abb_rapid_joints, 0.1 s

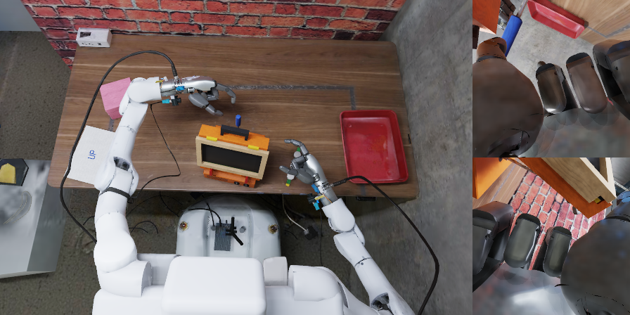R joints -97 -54 0 -110 37 35 2, 396 -189 227, 23 96 17, -95 18 26, 94, tips -33 -105 249, -34 -216 249, -3 -137 150, 18 -140 143, 34 -152 127. L joints 6 25 38 -44 -22 -45 -54, 550 12 281, -55 -69 -47, 78 -62 0, 49, tips -49 138 239, -50 196 239, -19 146 142, 0 150 132, 19 159 122. Camera 29 -29 1306, 32 0 -95, 3 -100 1
T_ROB_R: MoveAbsJ [-97.0,-54.2,-0.1,-109.6,36.9,35.3,2.4], vmax, fine, tool0;
T_ROB_R: g_MoveTo 94.0;
T_ROB_R: Set_thumb [-33.0,-104.6,249.1];
T_ROB_R: Set_index [-34.1,-216.3,249.1];
T_ROB_R: Set_middle [-3.4,-137.1,149.9];
T_ROB_R: Set_ring [18.2,-140.1,142.8];
T_ROB_R: Set_little [34.1,-151.8,126.8];
T_ROB_L: MoveAbsJ [5.6,24.8,38.5,-43.8,-21.8,-44.7,-53.7], vmax, fine, tool0;
T_ROB_L: g_MoveTo 48.5;
T_ROB_L: Set_thumb [-49.2,138.0,239.5];
T_ROB_L: Set_index [-49.6,195.8,239.2];
T_ROB_L: Set_middle [-19.0,145.6,141.8];
T_ROB_L: Set_ring [-0.2,150.5,131.6];
T_ROB_L: Set_little [19.0,158.8,122.1];

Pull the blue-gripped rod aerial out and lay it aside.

T_ROB_L: MoveAbsJ [10.7,27.8,39.3,-55.4,-19.3,-40.0,-47.9], vmax, fine, tool0;
T_ROB_L: g_MoveTo 42.0;
T_ROB_L: Set_thumb [-47.8,141.0,238.9];
T_ROB_L: Set_index [-48.1,192.0,238.8];
